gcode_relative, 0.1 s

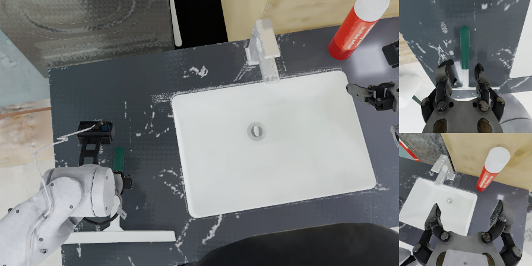R 451 -337 216, 78 23 -59, 30 -96 1, 120. L 358 201 51, 23 -5 -97, -15 -99 2, 45. Camera 188 41 928, 27 -4 -96, -16 -99 0

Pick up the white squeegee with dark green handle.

T2 G91 G1 X-0.6 Y-2.4 Z-0.8 A0.0 B0.0 C0.0 S44.5
